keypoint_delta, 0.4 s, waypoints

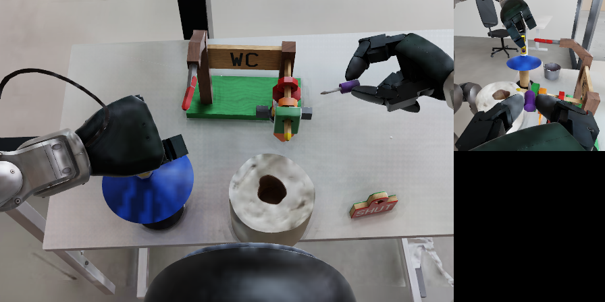R 149 566 383, -94 26 -24, -24 1 97, 12, tips -13 77 129, -13 98 127, -50 44 61. L -131 580 290, -9 98 16, 98 5 21, 37, tips 29 63 122, 32 108 128, 53 42 46. Camera 766, -3 89 46, 100 3 0

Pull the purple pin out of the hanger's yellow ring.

R505498501496499515503499491i500500500m500500500 L505470500466498494538502511t500500500i500500500
